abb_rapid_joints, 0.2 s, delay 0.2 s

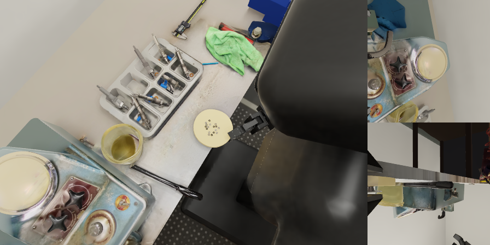R joints 48 -36 22 -102 97 -12 -48, 94 -83 11, 57 82 0, 1 0 100, 30. L joints 27 23 68 -155 0 75 -86, 256 432 316, 77 -31 -56, -38 -93 -1, 107. Camera 164 143 726, 13 -26 -96, -88 -47 0
T_ROB_R: MoveAbsJ [48.0,-36.4,22.3,-101.7,97.1,-12.2,-47.5], vmax, fine, tool0;
T_ROB_R: g_MoveTo 30.5;
T_ROB_L: MoveAbsJ [26.6,22.9,67.5,-155.2,0.2,75.2,-86.4], vmax, fine, tool0;
T_ROB_L: g_MoveTo 106.6;

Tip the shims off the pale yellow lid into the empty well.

T_ROB_R: MoveAbsJ [46.9,-36.0,22.5,-101.7,96.9,-12.7,-46.8], vmax, fine, tool0;
T_ROB_R: g_MoveTo 30.0;
